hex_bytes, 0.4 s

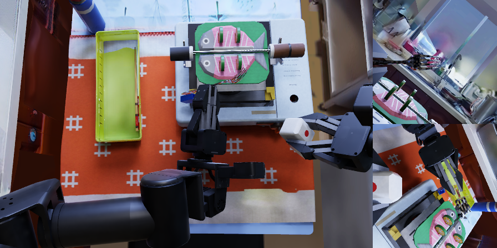R 198 581 90, -67 70 24, 47 15 87, 40. L 29 611 178, 8 -10 99, 64 76 2, 13. Camera 843, -2 98 19, 100 2 0

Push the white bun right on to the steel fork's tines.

8F59378159148CE67BFFF8DD9AB8467EA7F1800FFF
